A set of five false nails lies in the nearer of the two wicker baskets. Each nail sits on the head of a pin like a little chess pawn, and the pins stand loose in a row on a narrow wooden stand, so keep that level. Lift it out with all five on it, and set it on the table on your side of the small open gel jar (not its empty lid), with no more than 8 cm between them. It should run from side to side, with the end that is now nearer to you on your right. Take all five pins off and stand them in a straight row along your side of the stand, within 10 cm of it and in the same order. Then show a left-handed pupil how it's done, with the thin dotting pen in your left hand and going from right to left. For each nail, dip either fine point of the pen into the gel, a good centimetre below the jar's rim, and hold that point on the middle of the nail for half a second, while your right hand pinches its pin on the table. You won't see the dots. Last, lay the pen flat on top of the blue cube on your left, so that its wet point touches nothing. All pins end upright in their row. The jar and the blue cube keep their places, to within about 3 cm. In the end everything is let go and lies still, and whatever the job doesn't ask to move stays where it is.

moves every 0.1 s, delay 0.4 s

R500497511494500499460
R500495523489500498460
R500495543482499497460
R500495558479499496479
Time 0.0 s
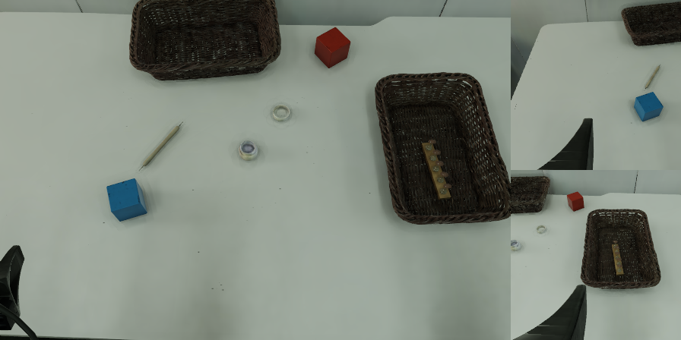C563 R578615280493550586600500508100 L422615282495552585600504504100

R499504567478499496491
R500512571478499496500
R500525569479499497500
R500533566480498497500
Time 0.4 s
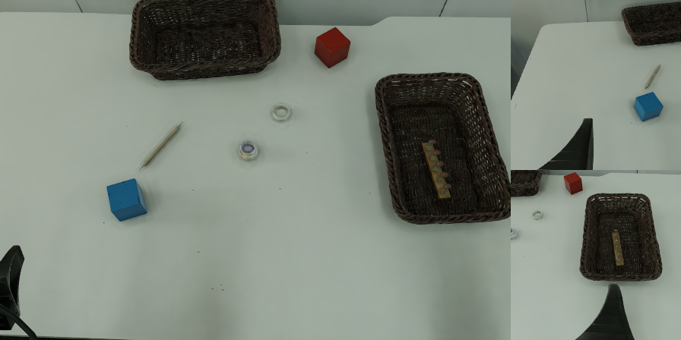C563 R578615290494567574600500508047 L422615282495552585600504504100

R500543560482498497500
R500548556482498498500
R501555550483498498500
R501558545484498498500
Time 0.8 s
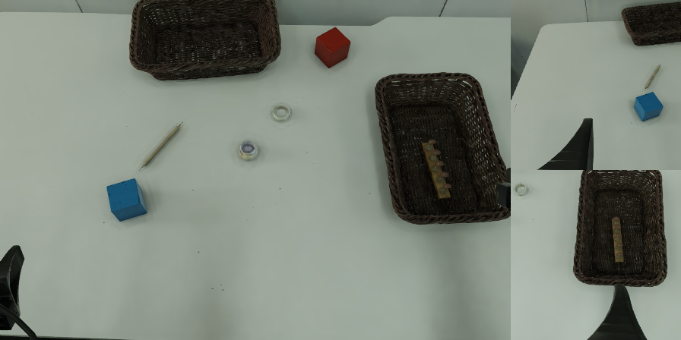C563 R578623312496585553599498510046 L422615282495552585600504504100

R501562537485498498500
R501563532485499498500
R502558524486499498500
R503552519487499498500
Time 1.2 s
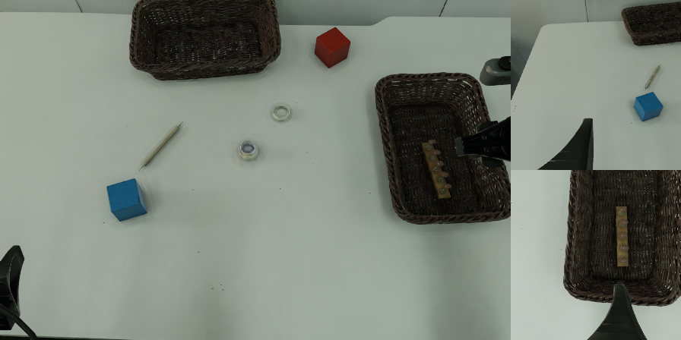C563 R577642328497595531599499513046 L422615282495552585600504504100

R503543514488499498500
R503537511489500498500
R504523506493500498500
R504511502496500499500
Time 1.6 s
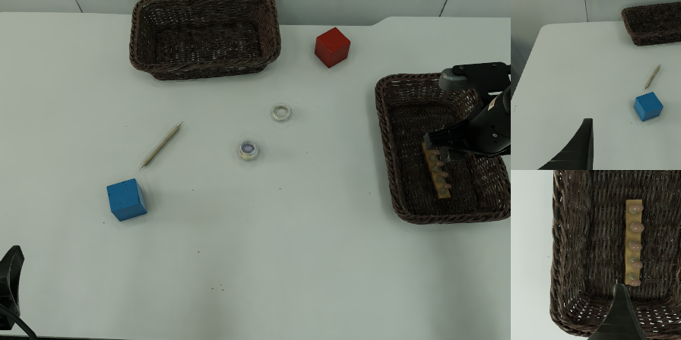C563 R576662336498599513599500514046 L422615282495552585600504504100

R503503500
R503501500
R503501499
R503501499
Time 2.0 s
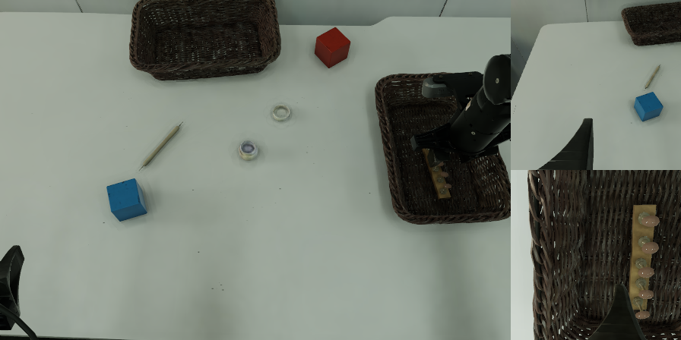C563 R576671339499600506599500514046 L422615282495552585600504504100

R503501499
hold
hold
hold
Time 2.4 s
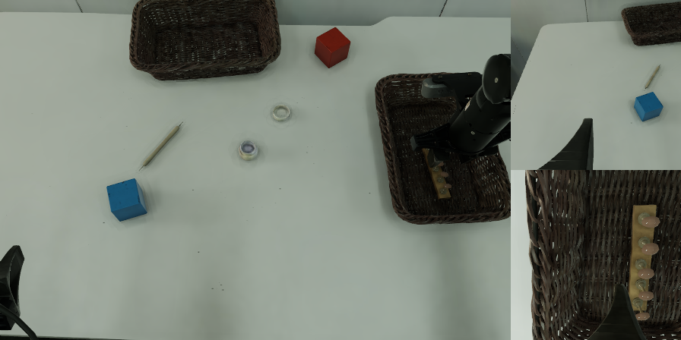C563 R577671339499600505599500514046 L422615282495552585600504504100

hold
hold
R499502503501500500500
R499504505
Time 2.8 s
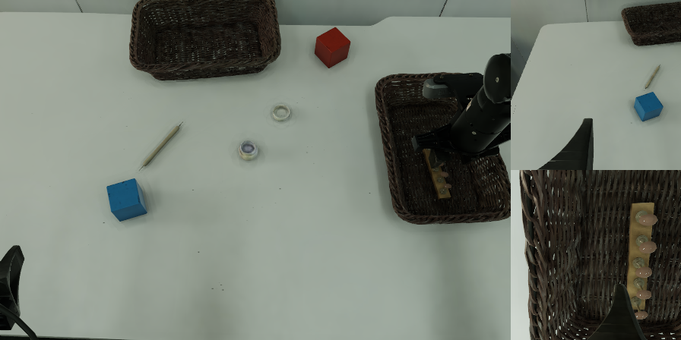C563 R577672339499600504599500514046 L422615282495552585600504504100

R499505507503499500500
R499505507
R499506507
R498507506
R498507505
R499507503
R499507502
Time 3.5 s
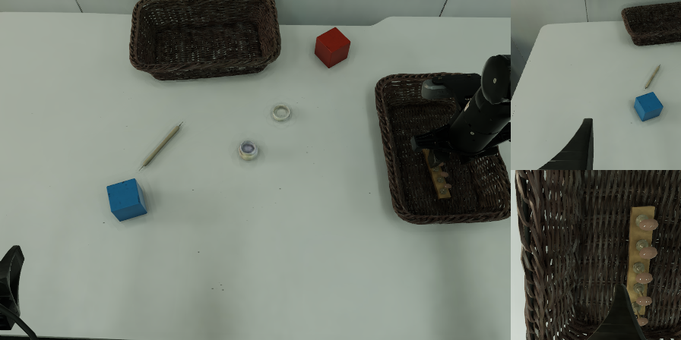C563 R577673340500600505599500514046 L422615282495552585600504504100

R499508499500499500500
R499509496
R499509495
R499509496
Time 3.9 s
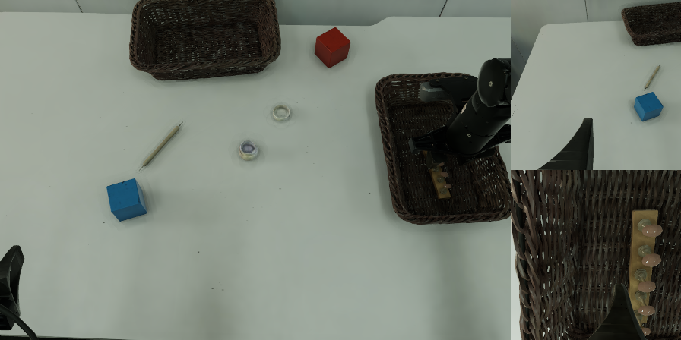C563 R577675341500600506599500514046 L422615282495552585600504504100

R499510498
R499509499
R499510499
R499510499
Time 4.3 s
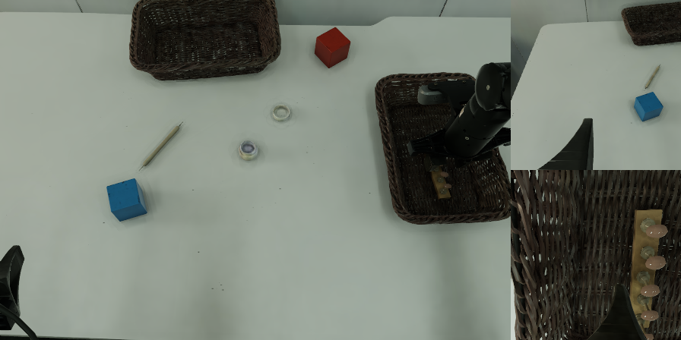C563 R577678340500600504599500515046 L422615282495552585600504504100

R499510499
R499510499
R499510499
R499509499
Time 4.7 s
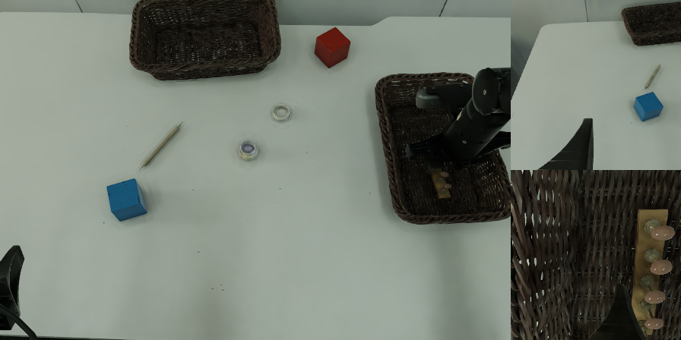C563 R577680340500600504599500515046 L422615282495552585600504504100

R499508498
R499508498
R499508498
R499509499
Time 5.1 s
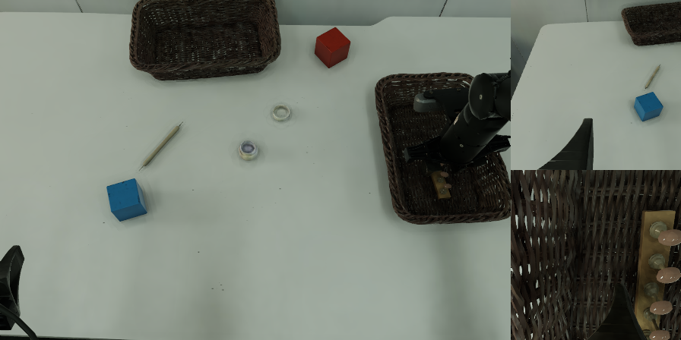C563 R577683340500600504599500515046 L422615282495552585600504504100

R499509499
R499509499
R500500500
hold
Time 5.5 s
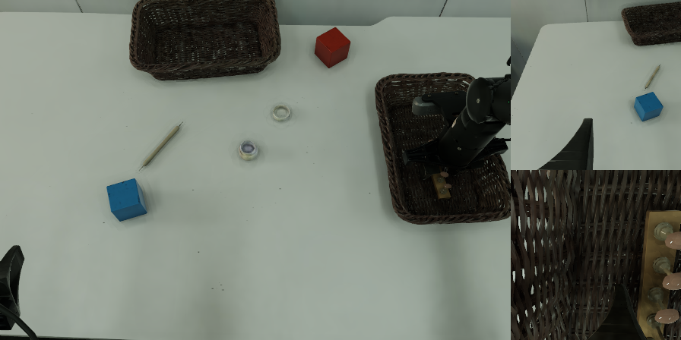C563 R577685340500600504599500515046 L422615282495552585600504504100

R500500500
hold
R499500500500501501467
R498499499499502501467
R498500499499501501480
R499500500500499500494
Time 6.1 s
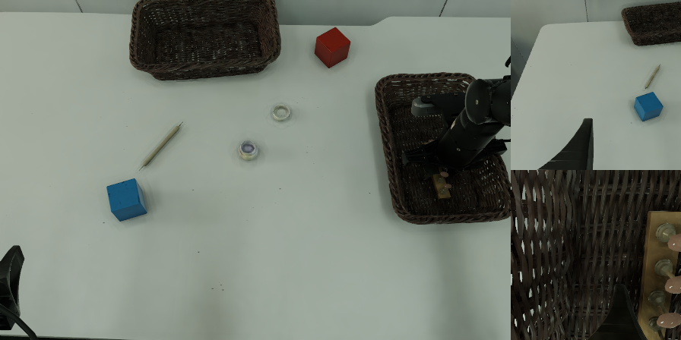C563 R577685340500600504599500515046 L422615282495552585600504504100

R499500500500499500494
R499500500500500500494
R498487501501500501504
R496474502
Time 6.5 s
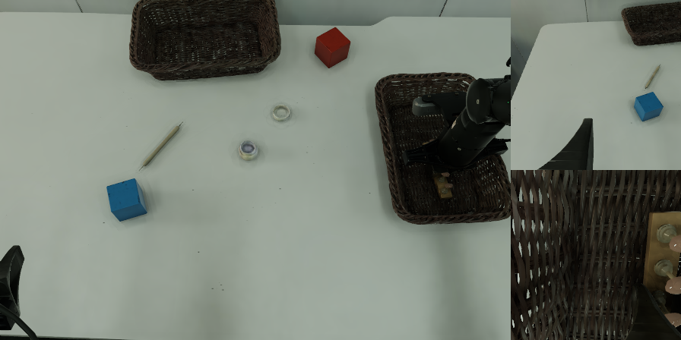C563 R577685340500600504599500515019 L422615282495552585600504504100

R496461501
R496453502
R492457501502498502500
R487464499501496502500
R475479497500489501500
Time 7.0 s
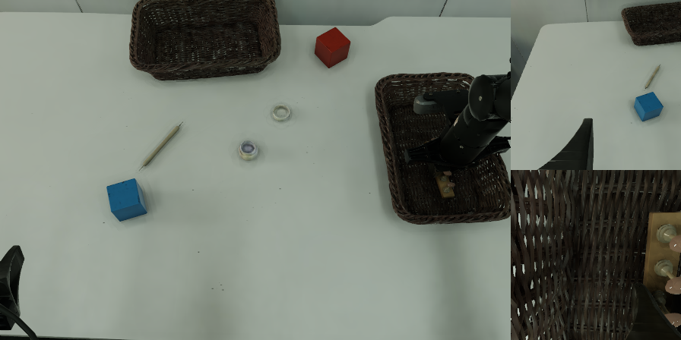C563 R578680340500600504599499515019 L422615282495552585600504504100

R465491496500483499500
R454497495500478499500
R448498496501475500500
R445499495501473500500
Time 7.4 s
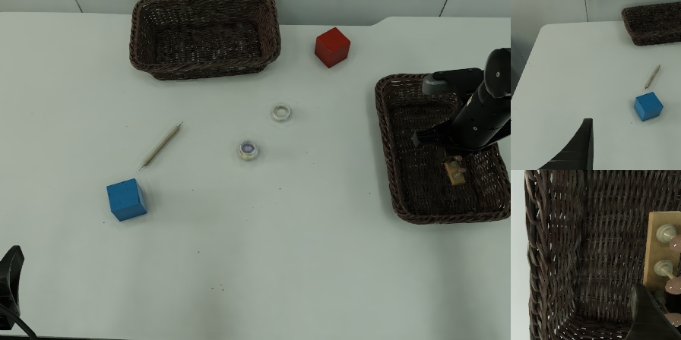C563 R576669340499600504598500519019 L422615282495552585600504504100

R444500495501473500500
R443501495500473500500
R443501495500473500500
R444501494500473500500
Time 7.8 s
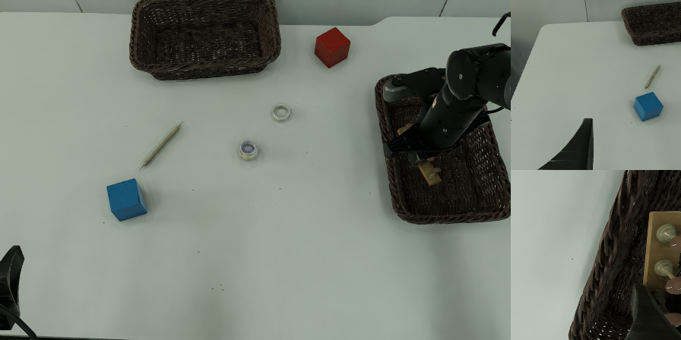C563 R560669338498600504590500543019 L422615282495552585600504504100

R444502493500473500500
R443503492500474501500
R441504491500474501500
R441506491500474501500
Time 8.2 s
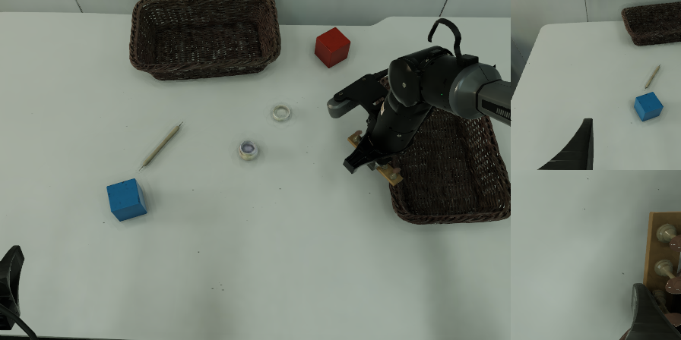C563 R542669337497600503573500568019 L422615282495552585600504504100

R442508491500474501500
R443510491500474501500
R443511491499474501500
R443512491499473501500
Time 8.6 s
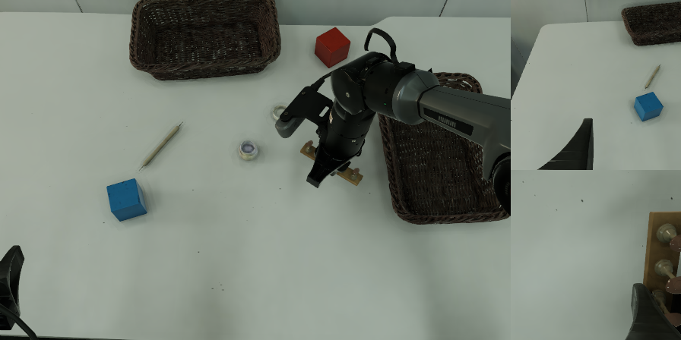C563 R524671335496600503550500587019 L422615282495552585600504504100

R443512490499473501500
R452515490500478501500
R462517491500483501500
R478522494500490500500
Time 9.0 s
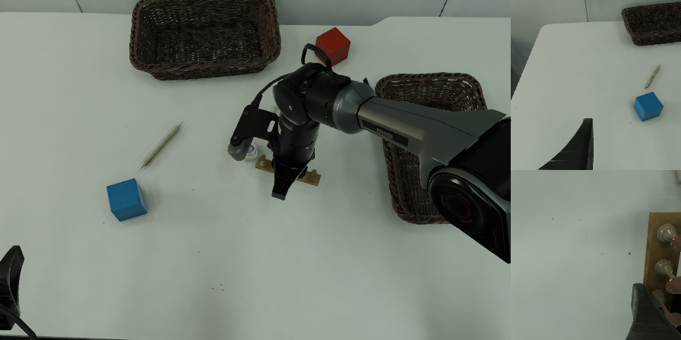C563 R506676334495600501523500597019 L422615282495552585600504504100

R490526497501494500500
R495515499
R495503501501499501500
R495497500
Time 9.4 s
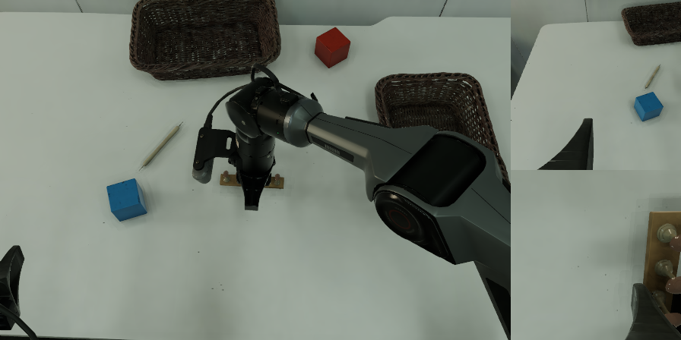C563 R494683332495600500502500600019 L422615282495552585600504504100

R495496500
R496497500
R496497500
R496497500
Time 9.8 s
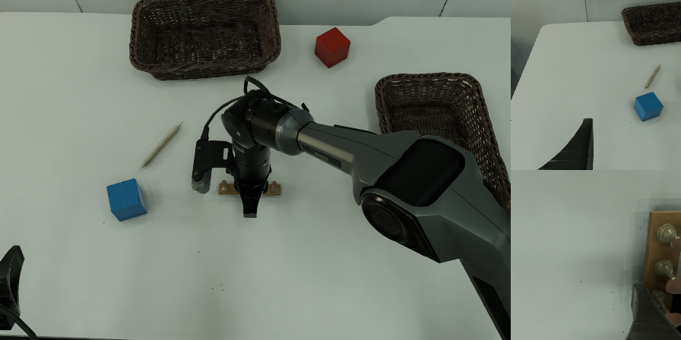C563 R493687332496600499501501600019 L422615282495552585600504504100

R496497499
R496497499
R497498499
R498498500
R499498500
R499498500
R499498500
hold
